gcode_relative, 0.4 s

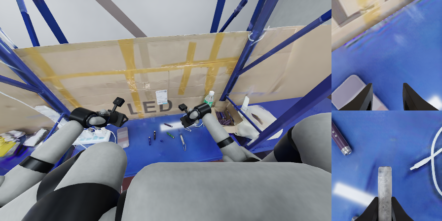R 501 -56 73, 35 26 -90, 50 -86 -5, 11. L 460 307 175, 58 -28 -77, -42 -91 1, 27. Base. Camera 66 62 652, 70 1 -72, 0 -100 -1

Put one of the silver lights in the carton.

T1 G91 G1 X-1.9 Y-55.7 Z19.9 A-1.1 B-3.3 C-5.1 S0.0
T2 G91 G1 X0.0 Y0.0 Z0.0 A0.0 B0.0 C0.0 S25.9
